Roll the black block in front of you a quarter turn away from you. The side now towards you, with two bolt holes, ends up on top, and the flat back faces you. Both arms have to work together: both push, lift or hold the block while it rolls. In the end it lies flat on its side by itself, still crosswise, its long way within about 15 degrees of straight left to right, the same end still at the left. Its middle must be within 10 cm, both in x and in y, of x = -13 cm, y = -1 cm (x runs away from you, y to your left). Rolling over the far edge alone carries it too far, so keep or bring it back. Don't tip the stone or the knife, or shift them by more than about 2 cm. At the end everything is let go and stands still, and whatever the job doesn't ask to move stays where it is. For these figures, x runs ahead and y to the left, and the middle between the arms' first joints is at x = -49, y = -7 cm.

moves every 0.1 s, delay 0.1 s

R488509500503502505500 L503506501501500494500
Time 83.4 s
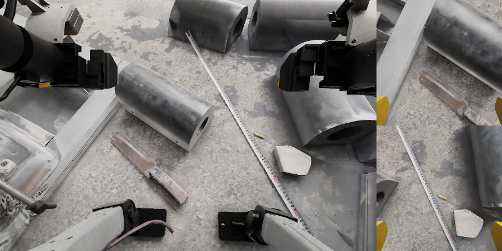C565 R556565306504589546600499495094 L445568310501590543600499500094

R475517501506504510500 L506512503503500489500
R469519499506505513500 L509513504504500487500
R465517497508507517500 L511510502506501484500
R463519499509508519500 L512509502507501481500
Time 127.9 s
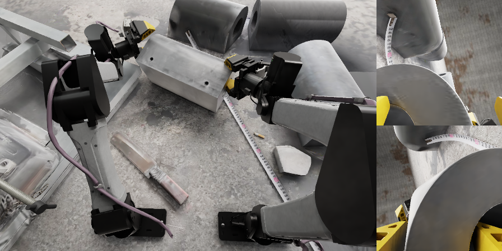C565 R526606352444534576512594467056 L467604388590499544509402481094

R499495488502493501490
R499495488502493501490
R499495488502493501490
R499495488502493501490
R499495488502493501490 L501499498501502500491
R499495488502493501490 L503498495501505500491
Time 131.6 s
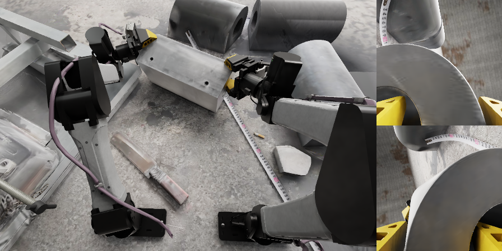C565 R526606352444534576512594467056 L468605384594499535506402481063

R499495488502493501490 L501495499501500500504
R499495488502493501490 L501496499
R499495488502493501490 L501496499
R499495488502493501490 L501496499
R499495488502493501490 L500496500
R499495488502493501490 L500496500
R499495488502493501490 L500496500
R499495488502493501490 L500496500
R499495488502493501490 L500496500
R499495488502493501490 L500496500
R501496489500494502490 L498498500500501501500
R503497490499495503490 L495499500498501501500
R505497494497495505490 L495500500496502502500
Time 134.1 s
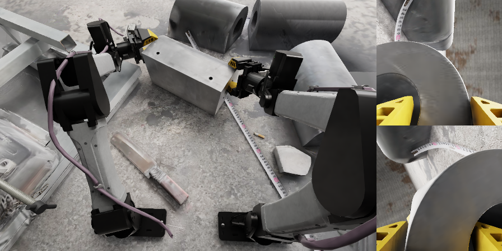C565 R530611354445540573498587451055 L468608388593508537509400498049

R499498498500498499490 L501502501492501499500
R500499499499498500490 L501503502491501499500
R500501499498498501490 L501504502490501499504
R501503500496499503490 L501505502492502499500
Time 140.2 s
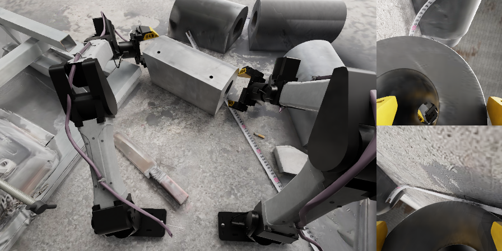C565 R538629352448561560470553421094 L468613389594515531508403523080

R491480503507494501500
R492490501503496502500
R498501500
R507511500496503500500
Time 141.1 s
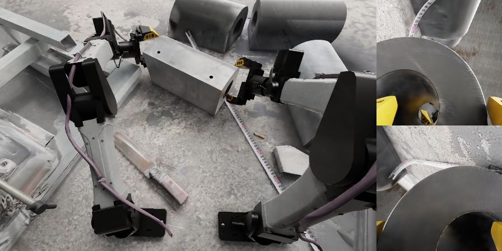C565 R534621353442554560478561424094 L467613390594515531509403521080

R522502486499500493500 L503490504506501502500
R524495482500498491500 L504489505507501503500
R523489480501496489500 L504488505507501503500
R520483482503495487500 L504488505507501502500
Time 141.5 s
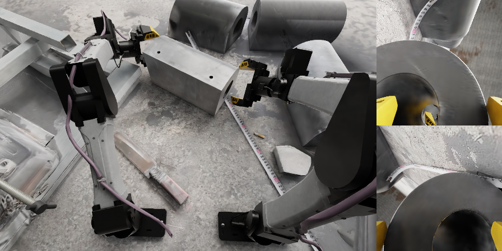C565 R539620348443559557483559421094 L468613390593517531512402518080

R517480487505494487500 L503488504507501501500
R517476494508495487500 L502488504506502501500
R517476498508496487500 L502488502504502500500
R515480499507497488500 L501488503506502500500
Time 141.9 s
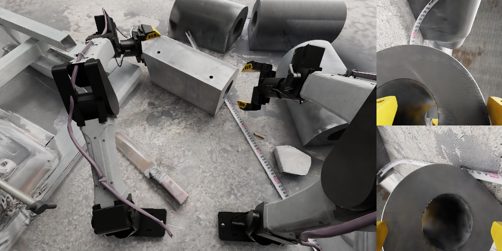C565 R541615343443563553495561421094 L469613391593518531514402515080

R514484500505498488500 L501487502506501500500
R515486500505499488500 L502487503506501500500
R515486501505500488500 L502488501504502499500
R515486501504500488500 L502489499503502499500
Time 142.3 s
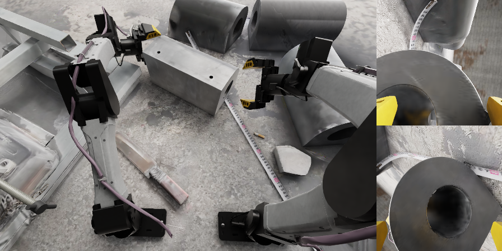C565 R541612343444565552503564423094 L469613392593518532516402511080

R515486500504500489500 L502489500504502499500
R514489501504501490500 L502487501504502499500
R513491502503502492500 L501487500504502499500
R513494502502503494500 L501489500503502499500
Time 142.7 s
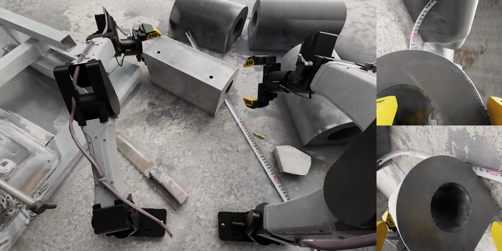C565 R542610342446566552509566425094 L469612393593518532516402509080

R512494502501504494500 L501494499
R512495501501504495500 L501497499
R512495502501504495500
R511496501501503496500
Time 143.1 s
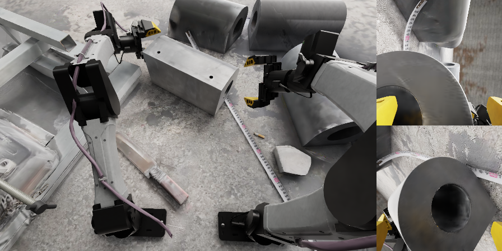C565 R543609343448567553510566425094 L469610392594517531515401507080

R508497501501502497500 L500502500
R504499500
hold
hold
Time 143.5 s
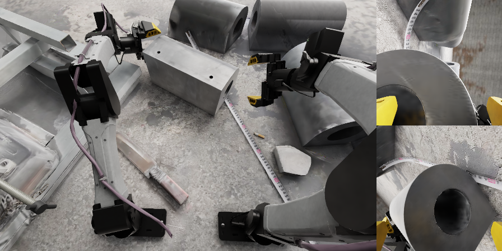C565 R545609343451568554510566426094 L469611392594517531515401508080

L500498500
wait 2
L503499500
L505499501
L507499500
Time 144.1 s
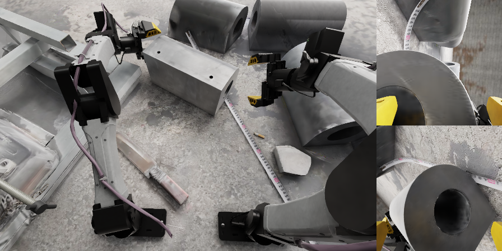C565 R545609343451568554510566426094 L470610393594516531516401504080

L508501499497499499500
L507501499496498499500
L505495498495498499500
L503488498496498500500
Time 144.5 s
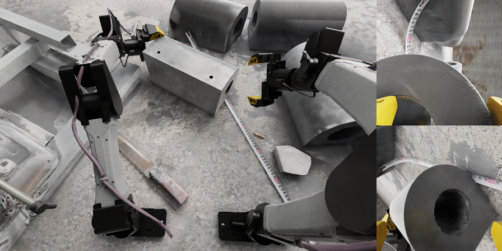C565 R545609343451568554510566426094 L472613393594515530514401505080

L502488499497498501500
L502487499
L502487499
L502487499
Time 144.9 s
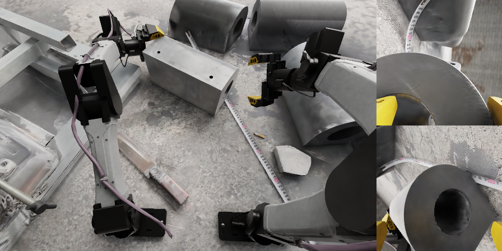C565 R545609343451568554510566426094 L472614393594516530514401508080

L502487499
L501488499
L499493500
L498496500
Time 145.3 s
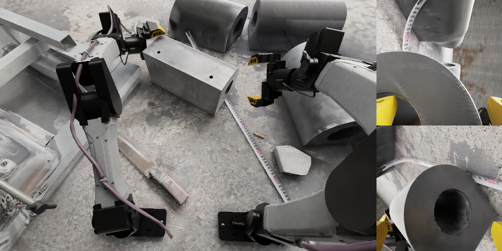C565 R545609343451568554510566426094 L473611393593517531515402509080

L498497500
L498497500
L498497500
L499497500
L499497500
L500497500
L500497500
L500497500
L500497500
L500497500
L500497499
L500498499
L500498500
L501498500
L501498500
L500498500501501499494
L500498500501500499494
L500497499501501499487
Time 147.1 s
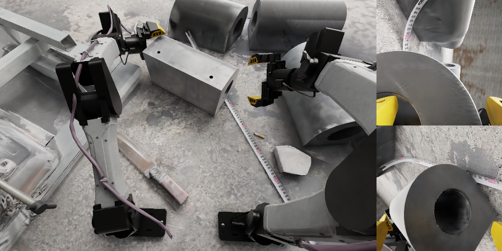C565 R545609343451568554510566426094 L473612393593517531515402510075

L500496499501501500487
L500494500502501500487
L501494501504501500487
L500495501505501500487
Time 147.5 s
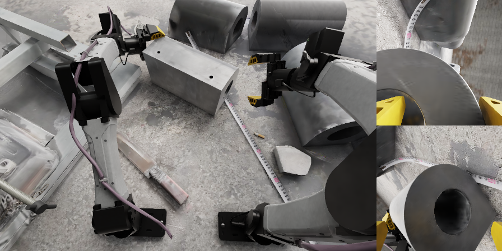C565 R545609343451568554510566426094 L473612392593518531514402513064

L500495501504501500494
L500496501505501500494
L500495501505501500494
L500495501505501500504
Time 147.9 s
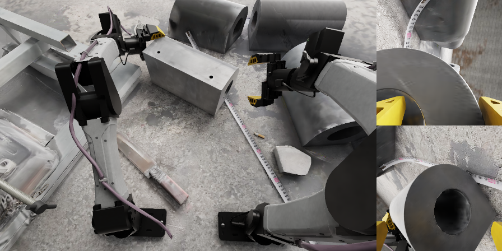C565 R545609343451568554510566426094 L473612392593518531514402513064

L501496501505501500500
L500496501505501500500
L500496501505501500500
L500496501505501500500
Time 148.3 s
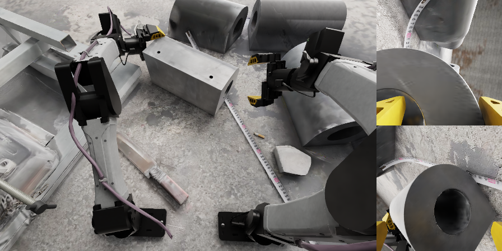C565 R545609343451568554510566426094 L473612392593518532514402513064

L500496501505501500500
L500496501505501501500
L500496501505501501500
L500495501505501501500
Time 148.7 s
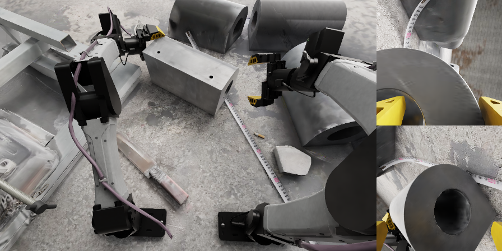C565 R545609343451568554510566426094 L473612392593517532514402513064

L500495501505501501500
L500495501505501501500
L500496501505501501500
L500495501505501501500
L500495501505501501500
L500496501505501501500
L500495501505501501500
L497493497501502498500
L494490492498503495500
L493485488497504492500
L491481484497506490500
L489478482496507488500
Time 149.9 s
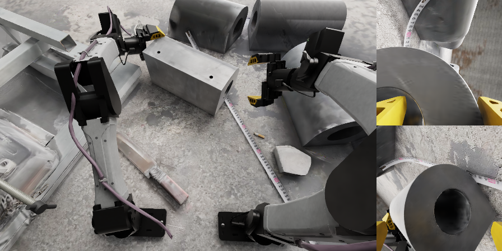C565 R545609343451568554510566426094 L472611391594516530512402513059

L489477482495506488505
L493482484494505489500
L493481484492505488505
L494481483490506488505
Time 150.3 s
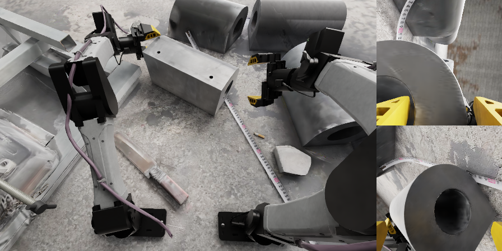C565 R545609343451568554510566426094 L470608390595512529510401509055

L494479482489506488505
L494478480490506488505
L495477479492506488505
L498478478494506489505
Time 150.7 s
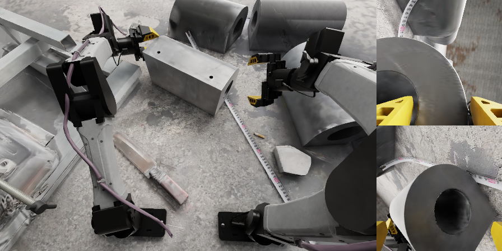C565 R545609343451568554510566426094 L468608389595512530509401513049

L500478476494506489505
L500478474494506488505
L500478473494507487505
L501478473493507486505
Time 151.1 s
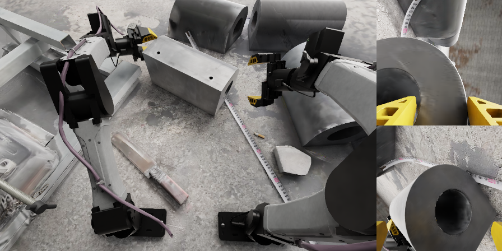C565 R545609343451568554510566426094 L467608388593515533512401510044

L501479472492507485500
L501480469491508484505
L501481468489508484500
L504489471487507486505
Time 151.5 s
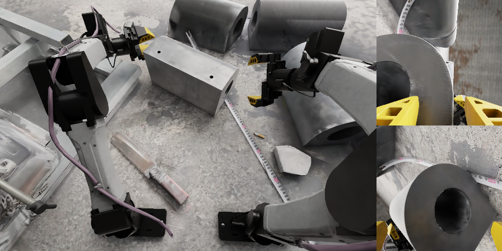C565 R545609343451568554510566426094 L464600384594509533509400502039

L507508478484504490500
L500500500500500500505
L500500500500500500505
L501501500500500500505
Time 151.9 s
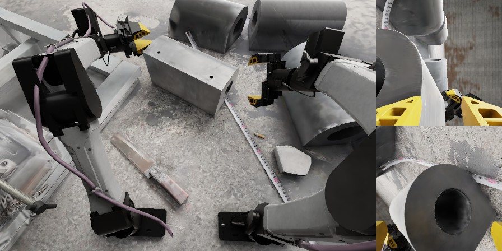C565 R545609343451568554510566426094 L463595383594507532509401494032

L500511500495499499505
L500522502490498499505
L499527503488497499505
L499527504488496499505
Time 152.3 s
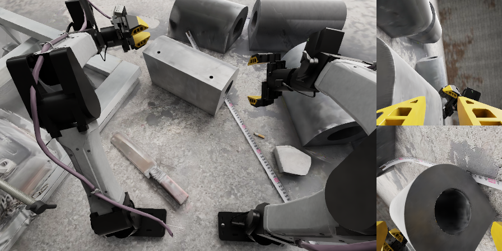C565 R545609343451568554510566426094 L464591382595505530509401489025

L499527505489496499505
L499528504487496499505
L499528503487497498505
L499523503491498499505
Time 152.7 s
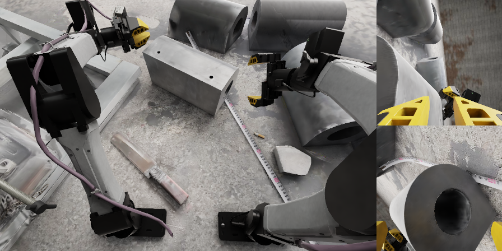C565 R545609343451568554510566426094 L463592382594506532509401493019

L500520502494499499505
L500516501496499500505
L500509501498500500505
L500502500500500500505
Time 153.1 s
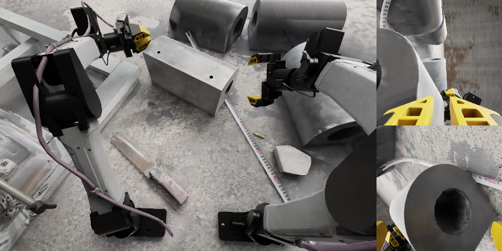C565 R545609343451568554510566426094 L463597383594508533508400500012

L501499501502501500505
L501496500503501500505
L501497500501501500505
L501497499501501500505
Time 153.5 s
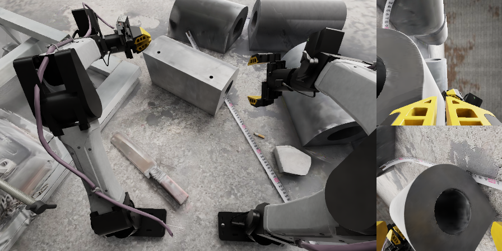C565 R545609343451568554510566426094 L463598383594508533508400500005

L500497500501501500505
L500495501503500500505
L500495501503500500505
L501498498
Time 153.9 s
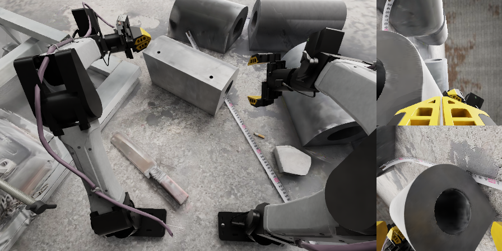C565 R545609343451568554510566426094 L463597384594507534510401495000

L501501496496500499500
L501501497497501499500
L500498498
L500496500503500501500
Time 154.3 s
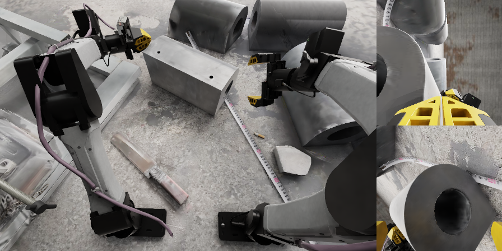C565 R545609343451568554510566426094 L463598383594508533508400501000

L500496501503500501500
L500497500
L500497500
L500498500
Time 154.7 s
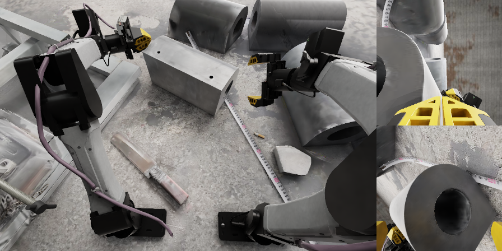C565 R545609343451568554510566426094 L463598383594507533508400499000

L493486498507498505540
L485475496513496509540
L484474495522495515540
L486481495526496518540
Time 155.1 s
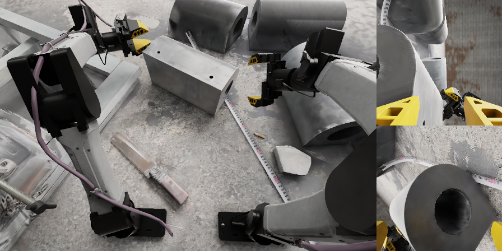C565 R545609343451568554510566426094 L463595381594510534512401496049

L485486494528496519540
L485489495530497520525
L487492492529499520510
L489496489528500519500
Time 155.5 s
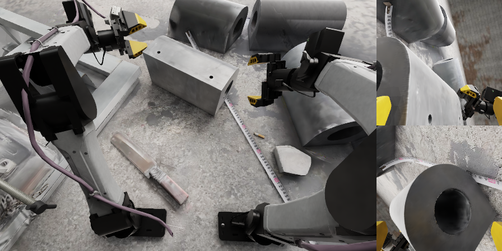C565 R545609343451568554510566426094 L461593378591517537528408474093

L491501488529502518500
L492504487527504517500
L493503487527505516500
L493502489529506516500
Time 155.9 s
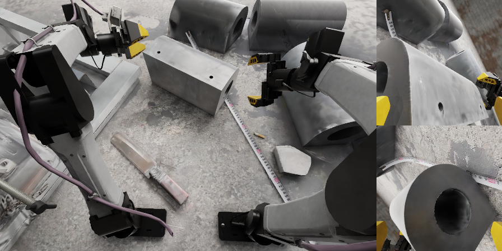C565 R545609343451568554510566426094 L461595374591522536538421453093

L494504490530508515500
L494506491529509514500
L494509498531509513500
L494517503531509512500
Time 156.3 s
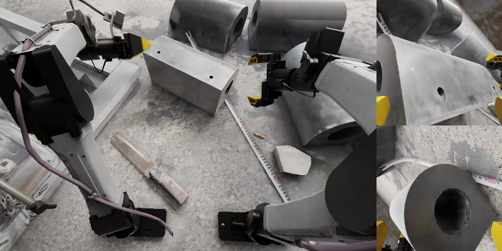C565 R545609343451568554510566426094 L463596370591524533541440431093

L495526504525508509500
L496528504521508507500
L497525505519507506500
L498522506519507505500
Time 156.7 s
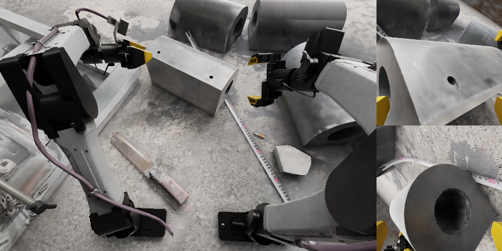C565 R545609343451568554510566426094 L463604370592525529538458418093

L500521506516506504500
L500521506514505504500
L499516504510503502500
L500514503507503501500
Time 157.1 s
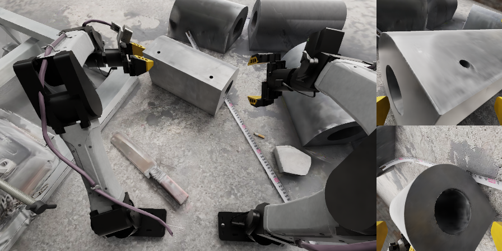C565 R545609343451568554510566426094 L462609371593525528535472411093

L501514503505503501500
L501516504505503501500
L501514503504502500500
L501513503503502500500
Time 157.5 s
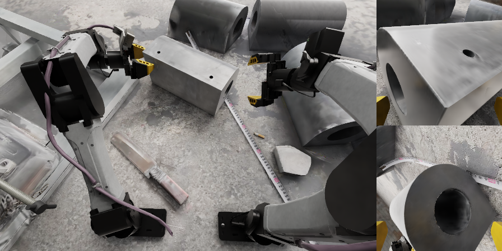C565 R545609343451568554510566426094 L463612371593525527533477408093

L501512502503502500500
L501514503503502500500
L501515503503502500500
L501512502
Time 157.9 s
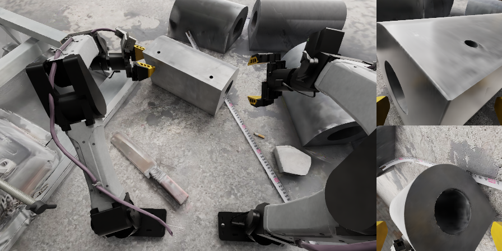C565 R545609343451568554510566426094 L463614371593525526531481407093

L500509502
L500506502
L500506502
L500507501
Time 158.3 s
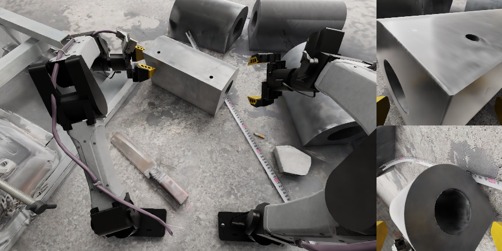C565 R545609343451568554510566426094 L463614371593526526530484406093

L500507501
L500506501
L500503501
hold
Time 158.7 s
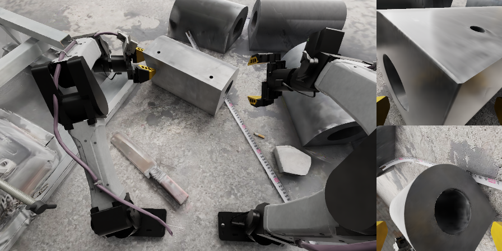C565 R545609343451568554510566426094 L463617372593525525530482406093

L500498500
hold
hold
hold
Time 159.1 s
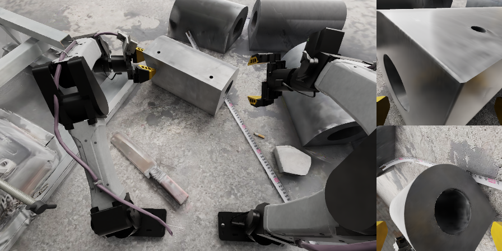C565 R545609343451568554510566426094 L463616372593525525530482406093

L504500498499501500500
L508500497
L509500498
L509501496498501499500
L508497494496501499500
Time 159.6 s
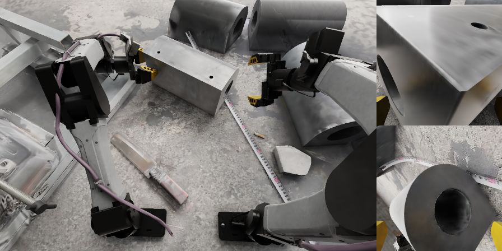C565 R545609343451568554510566426094 L466618371594525524529482406093

L506494495
L506495495
L506495495
L506492495
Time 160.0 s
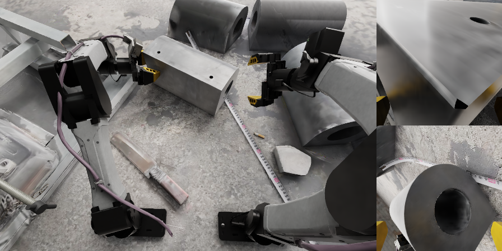C565 R545609343451568554510566426094 L468620371594524522528480406093

L505488495498500500500
L503488496
L502488497
L500487498
